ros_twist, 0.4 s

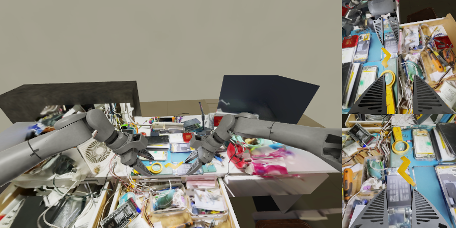R 517 -59 23, 0 51 -86, 100 0 0, 65. L 460 128 110, 13 -48 -87, -99 0 -15, 70. Base. Camera 50 25 666, 84 1 -54, 0 -100 -1

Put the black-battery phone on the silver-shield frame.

right_twist: {linear: {x: 0.001, y: -0.006, z: 0.031}, angular: {x: -0.01, y: 0.01, z: 0.01}}
right_gripper: {position: 0.056}
left_twist: {linear: {x: 0.000, y: 0.000, z: 0.000}, angular: {x: 0.00, y: 0.00, z: 0.00}}
left_gripper: {position: 0.070}
cmd_vel: {linear: {x: 0.000, y: 0.000}, angular: {z: 0.000}}
